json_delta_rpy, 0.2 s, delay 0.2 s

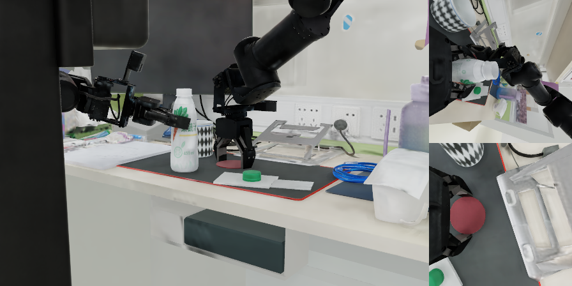R 345 -52 1, 0 0 -100, -26 -96 0, 88. L 234 4 120, 55 -79 -25, -82 -57 -1, 57. Camera -600 -714 267, 78 60 -18, 61 -80 0

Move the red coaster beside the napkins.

{"right": {"position": {"x": 0.4, "y": -3.9, "z": 16.7}, "rotation": {"roll": 0.0, "pitch": 0.1, "yaw": 0.1}, "grip": 0.44}, "left": {"grip": 0.16}}
